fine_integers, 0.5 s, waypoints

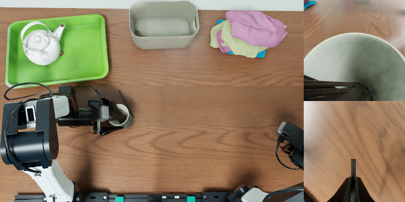R 159 -406 110, 16 18 -97, 77 -63 1, 3. L 275 119 63, 6 -97 -23, -100 -7 0, 66. Camera 44 39 904, 33 -3 -94, -1 -100 3
15925,-40610,11013,-27361,-12971,-3457,281,27473,11900,6346,14330,-13463,11339,6606

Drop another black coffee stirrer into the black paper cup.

18457,-31977,15039,-26853,-11966,-6091,0,27471,11904,6336,14333,-13469,11337,6546
